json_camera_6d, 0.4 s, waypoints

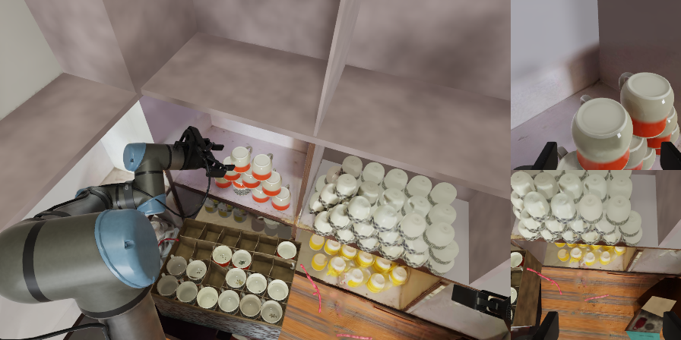R 408 232 572, 12 18 98, 96 24 -17, 88. L -87 -41 1042, 78 -2 62, 44 73 -53, 87. Camera 1002, 0 -62 -78
{"right": {"position": [0.408, 0.232, 0.572], "rotation": [0.269, -0.952, 0.145, 0.955, 0.245, -0.166], "gripper": 0.088}, "left": {"position": [-0.087, -0.041, 1.042], "rotation": [0.442, -0.684, -0.580, 0.439, 0.729, -0.526], "gripper": 0.087}}

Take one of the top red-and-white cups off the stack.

{"right": {"position": [0.408, 0.232, 0.572], "rotation": [0.269, -0.952, 0.145, 0.955, 0.245, -0.166], "gripper": 0.088}, "left": {"position": [-0.048, -0.043, 1.078], "rotation": [0.438, -0.687, -0.580, 0.379, 0.726, -0.574], "gripper": 0.087}}
